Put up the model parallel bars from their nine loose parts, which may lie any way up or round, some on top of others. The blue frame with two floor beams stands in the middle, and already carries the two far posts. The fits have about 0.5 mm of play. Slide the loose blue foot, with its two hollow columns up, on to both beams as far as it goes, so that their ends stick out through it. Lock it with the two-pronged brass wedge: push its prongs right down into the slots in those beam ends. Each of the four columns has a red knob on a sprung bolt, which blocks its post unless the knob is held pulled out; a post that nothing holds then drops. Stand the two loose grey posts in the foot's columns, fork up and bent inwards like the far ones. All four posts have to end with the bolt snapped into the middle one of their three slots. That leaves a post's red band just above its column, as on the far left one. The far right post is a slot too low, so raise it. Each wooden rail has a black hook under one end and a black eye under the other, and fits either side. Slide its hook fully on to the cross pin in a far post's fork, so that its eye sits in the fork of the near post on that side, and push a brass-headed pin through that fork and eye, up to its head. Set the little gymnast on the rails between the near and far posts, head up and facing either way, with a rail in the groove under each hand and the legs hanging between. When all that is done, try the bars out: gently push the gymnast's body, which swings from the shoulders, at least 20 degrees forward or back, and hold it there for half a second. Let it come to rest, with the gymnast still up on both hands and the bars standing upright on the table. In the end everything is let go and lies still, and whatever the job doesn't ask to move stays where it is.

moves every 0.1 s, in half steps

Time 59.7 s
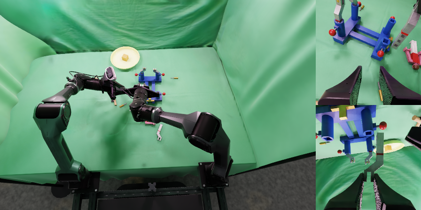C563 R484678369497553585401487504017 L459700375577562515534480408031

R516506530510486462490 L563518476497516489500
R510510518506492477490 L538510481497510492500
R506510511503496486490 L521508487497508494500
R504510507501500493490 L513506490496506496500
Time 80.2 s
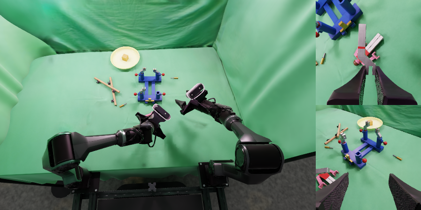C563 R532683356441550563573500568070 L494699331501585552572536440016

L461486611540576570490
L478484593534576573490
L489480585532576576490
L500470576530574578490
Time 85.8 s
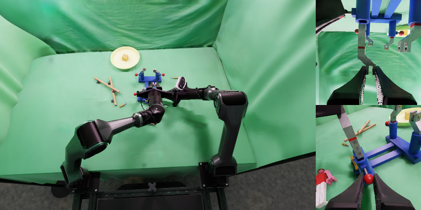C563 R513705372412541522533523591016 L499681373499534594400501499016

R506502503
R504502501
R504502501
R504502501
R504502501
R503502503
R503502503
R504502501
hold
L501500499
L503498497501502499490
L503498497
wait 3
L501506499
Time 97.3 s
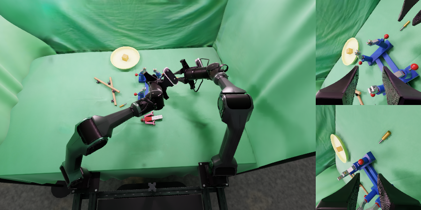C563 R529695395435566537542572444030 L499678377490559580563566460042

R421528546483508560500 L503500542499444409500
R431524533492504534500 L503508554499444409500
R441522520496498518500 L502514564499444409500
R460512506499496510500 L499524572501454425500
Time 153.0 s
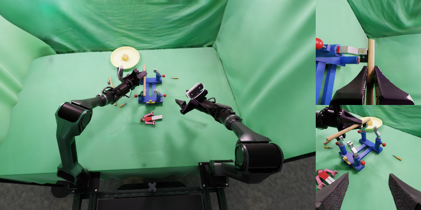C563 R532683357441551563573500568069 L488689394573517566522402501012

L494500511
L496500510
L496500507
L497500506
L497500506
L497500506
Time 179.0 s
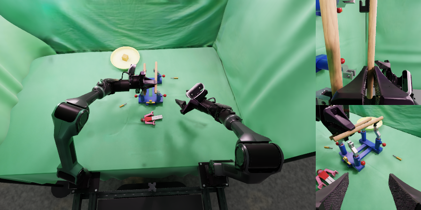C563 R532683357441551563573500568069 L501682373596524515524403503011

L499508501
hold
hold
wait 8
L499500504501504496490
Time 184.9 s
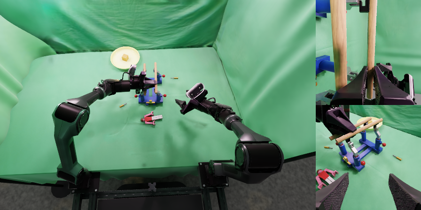C563 R532683357441551563573500568069 L502684374595526518525403505011

hold
hold
hold
L500502500499502501490
L501504499
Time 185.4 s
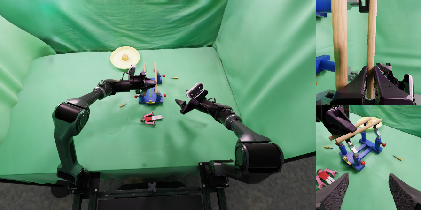C563 R532683357441551563573500568069 L502684374595526518525403506011

hold
hold
hold
hold
L500494500
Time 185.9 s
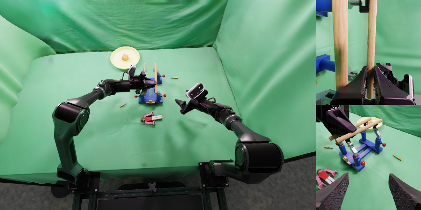C563 R532683357441551563573500568069 L502684374595527517526404506011

L500486500499500501490
L499486501
L499486501
L500486503
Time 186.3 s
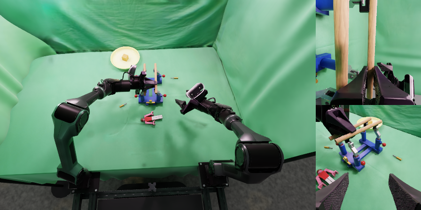C563 R532683357441551563573500568069 L502684374595528517527404508011

L500486503
L500486503
L500486503
L500486503
L500486503
L500488503
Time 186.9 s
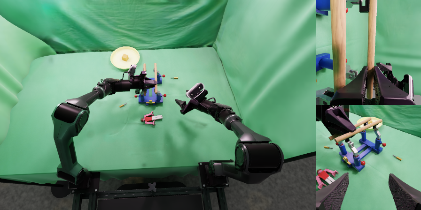C563 R532683357441551563573500568069 L502683374595528517527404508011

L499492501
hold
hold
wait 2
L497504500504500493490
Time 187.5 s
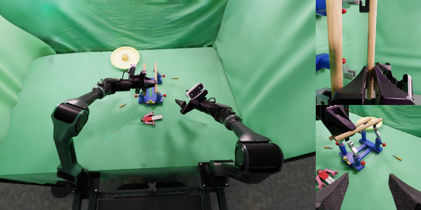C563 R532683357441551563573500568069 L502682374595527517527404507011

L493508501504506490490
L494508500503506491490
L496512501499504493490
L496510504
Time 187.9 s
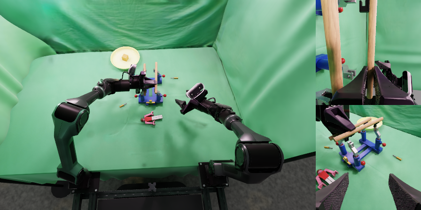C563 R532683357441551563573500568069 L502682373596524515524403504011

L497508503
L496506504
L496506504
L497504503
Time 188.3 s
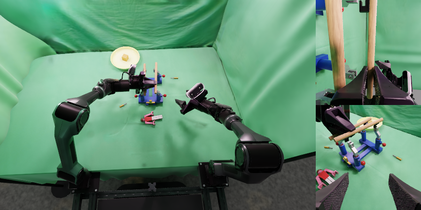C563 R532683357441551563573500568069 L501683373596524514523403504011

L499502501
L501500501
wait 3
L497500503501502496490
hold
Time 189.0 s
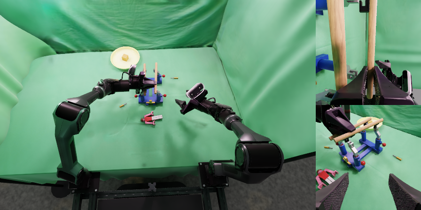C563 R532683357441551563573500568069 L501683373597523513522403504011

hold
hold
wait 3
L501506501500500500490
L501504501
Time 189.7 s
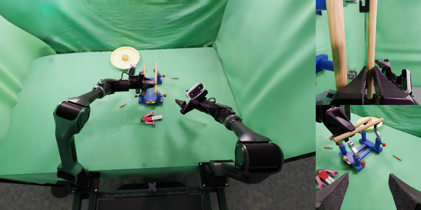C563 R532683357441551563573500568069 L501683373597522512521402503011

L501504501
L500506503
L500506500
L500506500
L500504500
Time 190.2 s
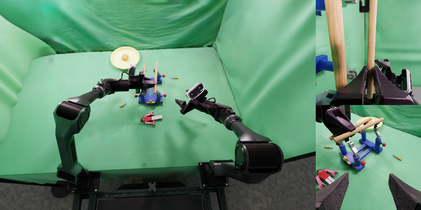C563 R532683357441551563573500568069 L501683373597521512521402502011

L500504500
L500504500
L500504500
L500504500
L500504500
L500504500
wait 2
L501502501499494504490
L501502501499494504490
L500502503499494504490
hold
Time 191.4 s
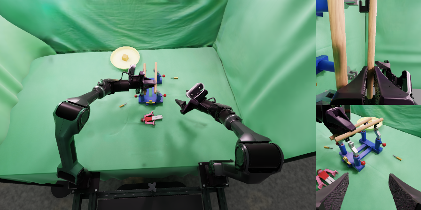C563 R532683357441551563573500568069 L501683374596522514522402503011

hold
hold
L503502500497494506490
L503502500497494506490
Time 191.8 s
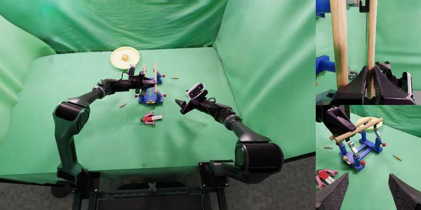C563 R532683357441551563573500568069 L501683374596524516523403505011

hold
hold
L503498497
L503498497
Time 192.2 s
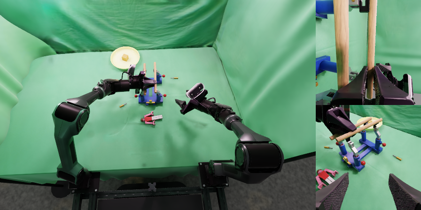C563 R532683357441551563573500568069 L501684375595525518524403506011

L501498496
L501498496
L501498496
L501498496
L501500496
L501500496
L503498497
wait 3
L504502499
L507506499
L507506499
L507504499
L507504499
L506504500
L506504500
L506504500
L503504500
L501506501
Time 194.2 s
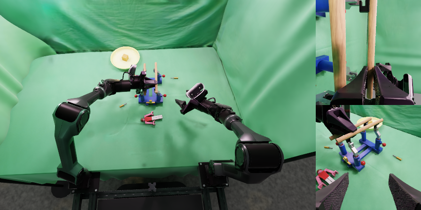C563 R532683357441551563573500568069 L502683374595525517525403506011

L499506501
L500504500
L499504501
L500504500
L500504500
L499504499
L499504499
L499504499
L493502499
L489498497
L489498497
L490500499
L490500499
L490498499
L491500497
L491500497
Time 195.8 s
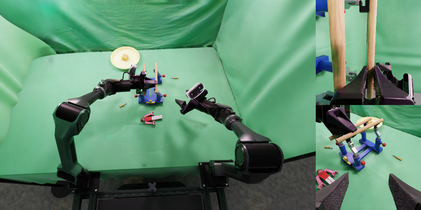C563 R532683357441551563573500568069 L502683374595525516524403505011

L493498499
L494500500
L494500500
L496500501
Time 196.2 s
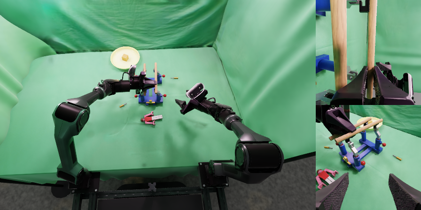C563 R532683357441551563573500568069 L502684374595525516524403506011

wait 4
L500492500
L500486497500502500490
L500488497
L501488499
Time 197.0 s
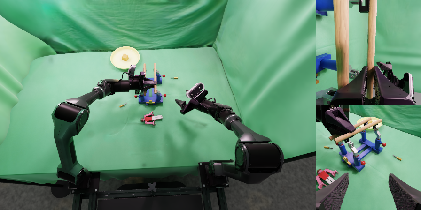C563 R532683357441551563573500568069 L501684373595526516525403506011

L504486499
L503486500
L503486500
L503486500
L504488501
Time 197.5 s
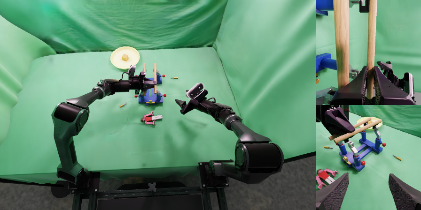C563 R532683357441551563573500568069 L501684373595526516526404506011

L504488501
L503488500
L503490500
L503490500
